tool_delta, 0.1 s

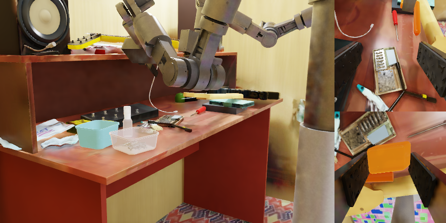R 99 111 1313, -16 98 -12, 70 20 69, 43. L -12 85 1201, 37 61 70, 88 1 -47, 63. Camera 285, 0 19 98, 100 0 0

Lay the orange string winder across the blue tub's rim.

R499499501499499500457 L506512514496501502501
